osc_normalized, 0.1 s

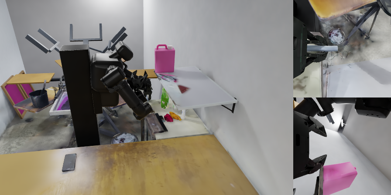R 254 244 429, 43 71 55, 81 -57 11, 79. L 354 492 -10, 2 36 -93, 100 -7 0, 20. Camera -45 -1467 1060, 18 87 -46, 98 -20 0

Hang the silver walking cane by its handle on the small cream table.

[0.000, 0.000, 0.000, 0.000, 0.000, 0.000, -0.69, 0.002, 0.001, 0.001, 0.000, 0.000, 0.000, -0.26]
